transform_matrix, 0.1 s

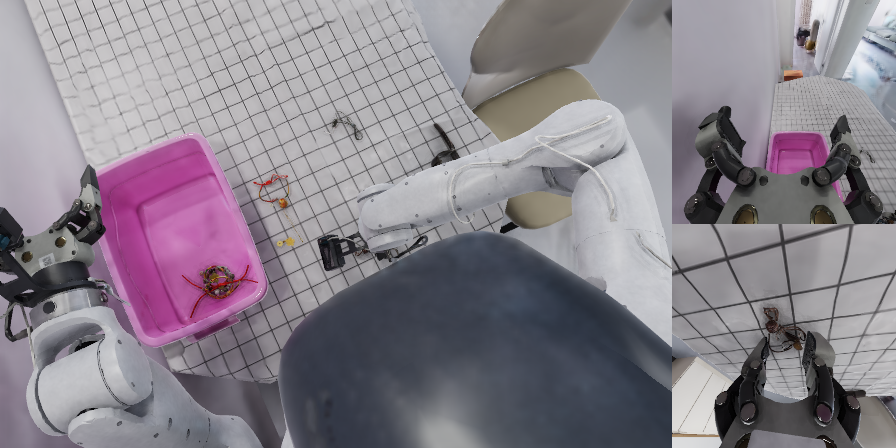R 289 -116 19, -1 0 -100, 99 -17 -1, 48. L 472 289 490, 99 0 -12, 0 -100 0, 121. Camera 186 25 1043, 16 -8 -98, -43 -90 0
right matrix: 0.169 0.985 -0.013 0.289 0.986 -0.169 -0.003 -0.116 -0.005 -0.013 -1.000 0.019; gripper: 0.048
left matrix: 0.121 0.000 0.993 0.472 0.000 -1.000 0.000 0.289 0.993 0.000 -0.121 0.490; gripper: 0.121

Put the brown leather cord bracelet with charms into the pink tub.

right matrix: 0.196 0.981 0.014 0.295 0.980 -0.196 0.026 -0.099 0.028 0.008 -1.000 0.059; gripper: 0.005
